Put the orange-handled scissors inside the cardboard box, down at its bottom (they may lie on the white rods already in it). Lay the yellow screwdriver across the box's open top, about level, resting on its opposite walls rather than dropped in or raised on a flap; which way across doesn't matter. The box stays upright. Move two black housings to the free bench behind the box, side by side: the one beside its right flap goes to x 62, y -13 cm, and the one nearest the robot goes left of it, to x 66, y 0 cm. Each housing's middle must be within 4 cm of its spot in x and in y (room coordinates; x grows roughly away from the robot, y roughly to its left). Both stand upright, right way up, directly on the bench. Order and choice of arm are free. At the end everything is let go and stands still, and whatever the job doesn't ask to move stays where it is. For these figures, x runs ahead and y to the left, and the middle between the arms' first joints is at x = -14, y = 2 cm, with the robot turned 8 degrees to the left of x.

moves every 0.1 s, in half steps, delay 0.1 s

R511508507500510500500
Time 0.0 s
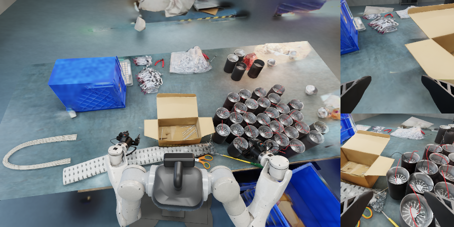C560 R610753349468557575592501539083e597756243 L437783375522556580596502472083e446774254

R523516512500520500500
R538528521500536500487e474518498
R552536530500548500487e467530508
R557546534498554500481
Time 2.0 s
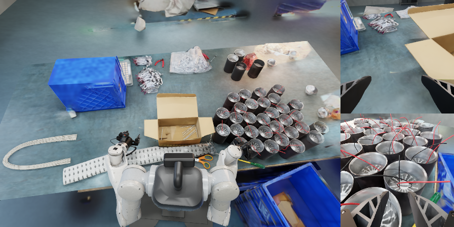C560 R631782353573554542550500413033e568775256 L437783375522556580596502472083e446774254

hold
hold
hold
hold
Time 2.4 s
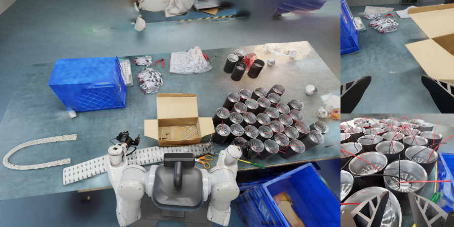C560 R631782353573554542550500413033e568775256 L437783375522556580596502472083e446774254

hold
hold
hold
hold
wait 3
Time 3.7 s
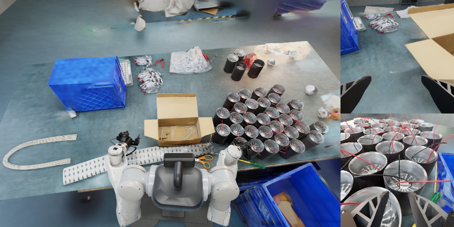C560 R631783353573554542549500413033e568775255 L437783375522556580596502472083e446774254

R502536502
R502538500
R500534500
R500530500
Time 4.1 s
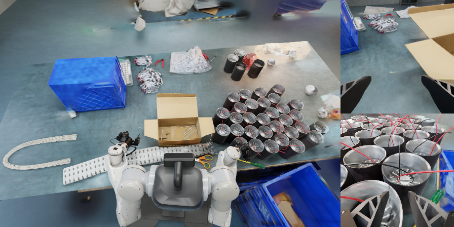C560 R632790353573554541549500413033e569774253 L437783375522556580596502472083e446774254

R500516502500498500468
R500506500500498500468
R500500500500500500482
R500502498500500500487
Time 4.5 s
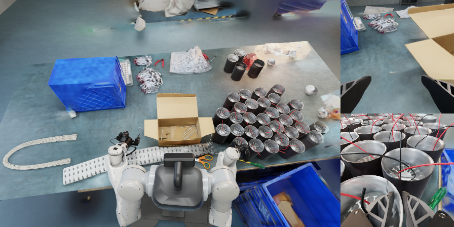C560 R632792353573554542550500413015e569773252 L437783375522556580596502472083e446774254

R500502500500500500487
R502502500500500500487
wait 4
R494496504500490502490
R489492509502480504490
R479482514504462506490
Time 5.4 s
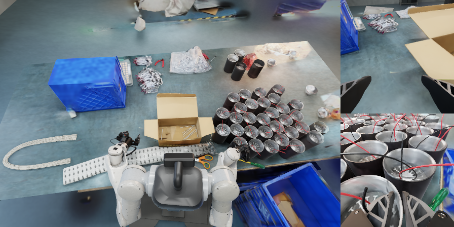C560 R631791355569555547556502417013e572770248 L437783375522556580596502472083e446774254

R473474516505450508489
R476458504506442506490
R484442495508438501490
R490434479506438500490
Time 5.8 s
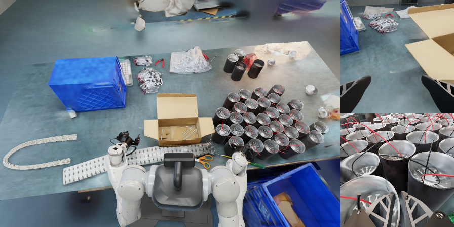C560 R624785357539556574585510448011e581757235 L437783375522556580596502472083e446774254

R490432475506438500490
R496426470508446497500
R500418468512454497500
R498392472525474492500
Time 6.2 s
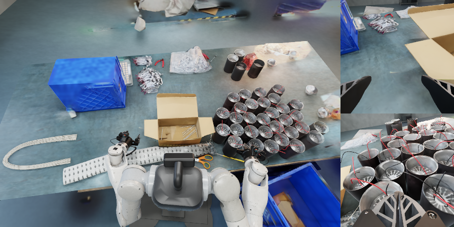C560 R620769353503549587598514488000e588740225 L437783375522556580596502472083e446774254

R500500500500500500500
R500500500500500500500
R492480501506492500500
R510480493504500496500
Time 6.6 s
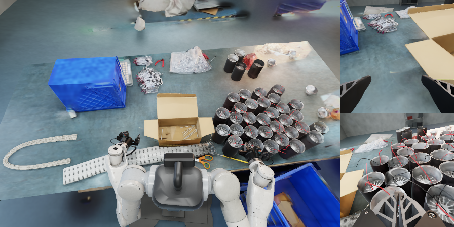C560 R620763352502544590599513491000e588737223 L437783375522556580596502472083e446774254

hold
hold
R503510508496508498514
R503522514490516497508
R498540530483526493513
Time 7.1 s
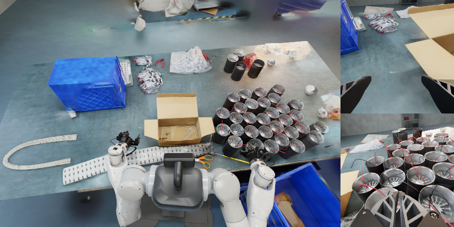C560 R622766352509548587598511484010e589740225 L437783375522556580596502472083e446774254

R501552542477536490507
R496552548477536492516
R494546551479534492511
R493532541486524495510e542548577
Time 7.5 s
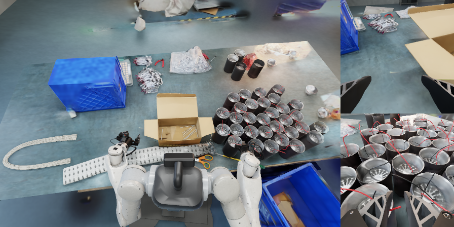C560 R625778359537561570589497455026e594750236 L437783375522556580596502472083e446774254

R490520533492514499505e544514553
R499512512496506496500
R494504506
R498498502
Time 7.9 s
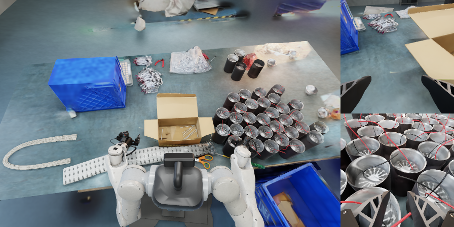C560 R624781363542563566586494450030e599755244 L437783375522556580596502472083e446774254

hold
hold
R500512500
R500526498
R500538494
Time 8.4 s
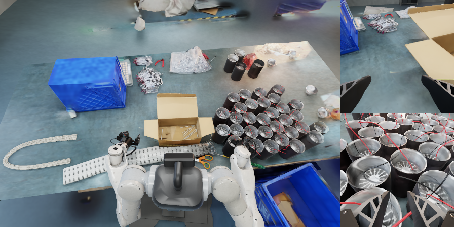C560 R624783363542562566587494450030e600754244 L437783375522556580596502472083e446774254

R499540492e517476489
R499538492e518476493
R499534492
R500520496496500500470
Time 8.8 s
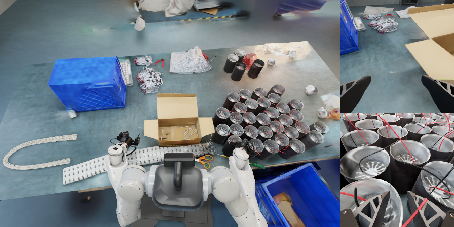C560 R624789362542562566587494450030e601752242 L437783375522556580596502472083e446774254

R500508498498500500470
R502500500500500500483
R504500500500500500488
R504502498500502500488
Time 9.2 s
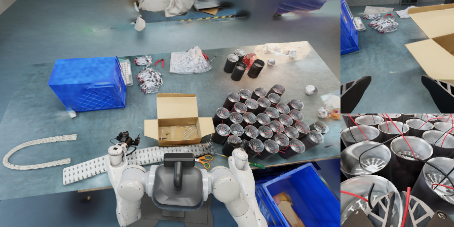C560 R623790362541563566587495451013e601751242 L437783375522556580596502472083e446774254

R504502498500502500488
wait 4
R500480498500496500490
R498460496500490500490
R495430486508476505490
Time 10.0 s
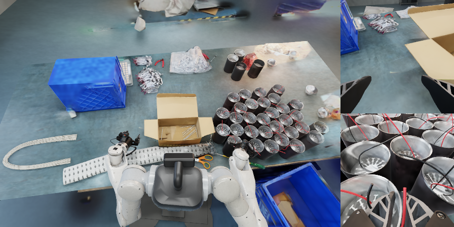C560 R624788361539564566588494453012e600748239 L437783375522556580596502472083e446774254

R489410481519464511490
R495398464525458514491
R493392458529452518491
R499376456538466503491
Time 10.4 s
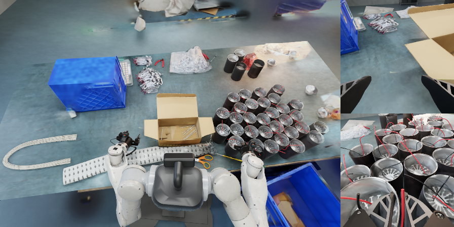C560 R620770356509554583598512482011e594738228 L437783375522556580596502472083e446774254

R501362454547482490491
R500372500544502493491e437542489
R502384548538512499491e488580531
R497404598531518506491
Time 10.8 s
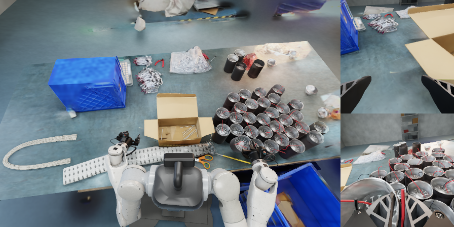C560 R622746355510529595598513486010e588739225 L437783375522556580596502472083e446774254

R497434623517524509491
R472454634511516509491
R458460635511510507491
R448472632506504504492e591526648
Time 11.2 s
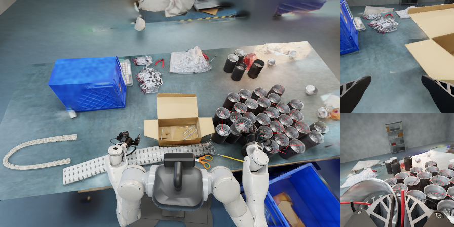C560 R622738380525523594594520471010e604751247 L437783375522556580596502472083e446774254

R441476631e581502650
R433478629504498502492
R435478625504500500492
R435482623502500500492
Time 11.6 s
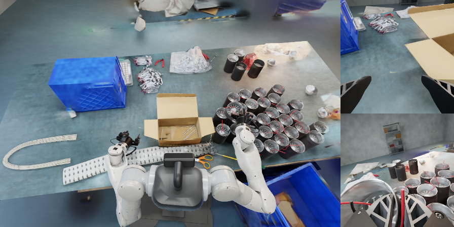C560 R611737405526523594593521469010e618750277 L437783375522556580596502472083e446774254

R437480623
R439476625502502500492
R439472627
R431474627504500500492
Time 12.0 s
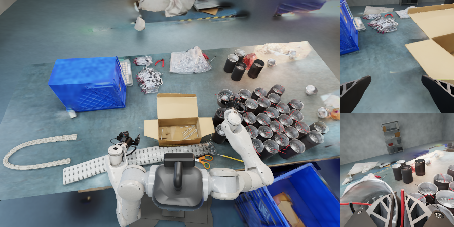C560 R600737430529524593592520466010e615748305 L437783375522556580596502472083e446774254

R435480623504502500492
R434502617e406510607
R432518611502502502492e406502591
R431552593486496507492
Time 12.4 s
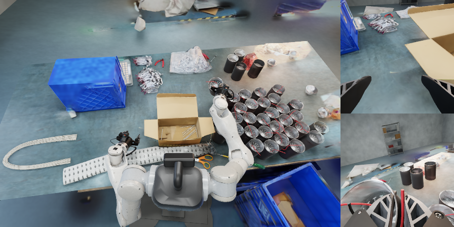C560 R587739454531524592591520464010e599750327 L437783375522556580596502472083e446774254

R430568581475488510492
R439582565473486512492
R442592552473488512492
R443602542473488510492e435486537
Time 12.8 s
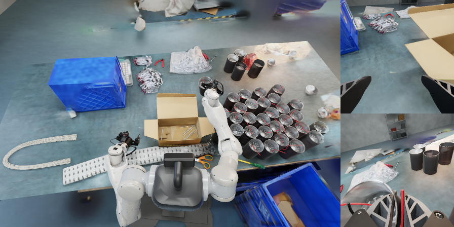C560 R574759467520544587593520468010e585747339 L437783375522556580596502472083e446774254

R443602540475488510492e431480537
R447594536477490512492
R454582533480492507492
R466552525486494505492
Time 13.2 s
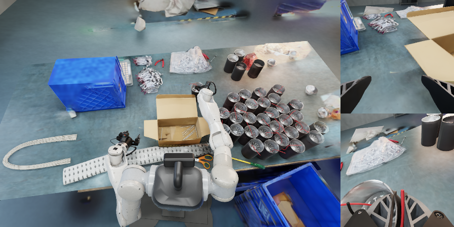C560 R563780474511560579594520472009e573742345 L437783375522556580596502472083e446774254

R475530518492494505492
R489504513
R497492508
R496486506
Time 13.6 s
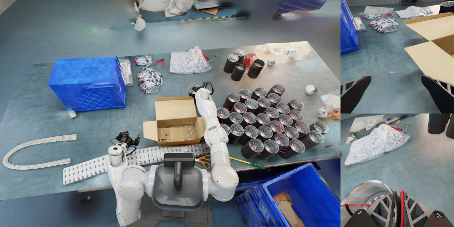C560 R561786475508564576594520473009e567737349 L437783375522556580596502472083e446774254

R494484506
R492484507
R492486507
R494488504
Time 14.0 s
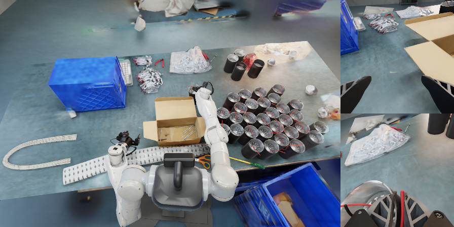C560 R561785475508564577594521473009e567736349 L437783375522556580596502472083e446774254

R496492502
hold
hold
hold
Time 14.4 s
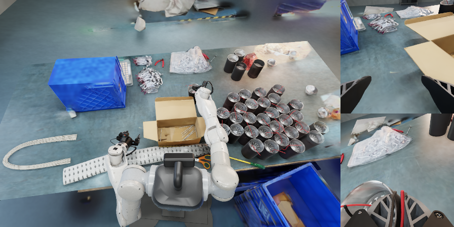C560 R560784476507563577594521474009e567736349 L437783375522556580596502472083e446774254

R500510500500504504492
R498518500501508510492
R494524500501510512492
R494524500501510514492
R494524500501510514492
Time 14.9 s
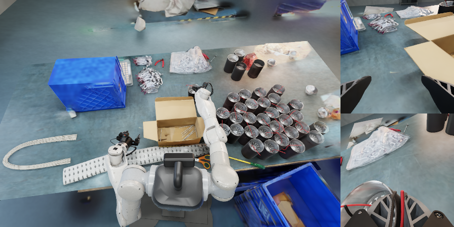C560 R559788476508563577590528468009e565736349 L437783375522556580596502472083e446774254

R496520502503510514492
R494518502503508512492
R494516502503508512492
R496510500501504508522
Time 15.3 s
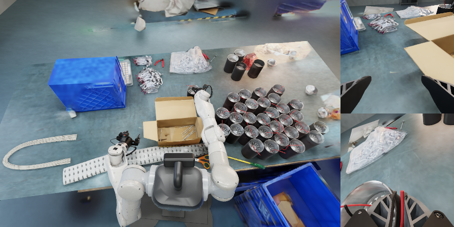C560 R559791477508561578585537463009e562735350 L437783375522556580596502472083e446774254

R494508498498500502522
R496508496498500500516
R498506496e502506498
R500504498
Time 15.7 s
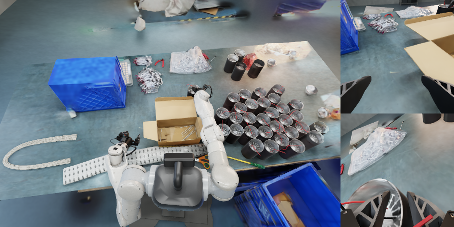C560 R558791477507561579584538463029e561734350 L437783375522556580596502472083e446774254

R502510496
R502508496
hold
hold
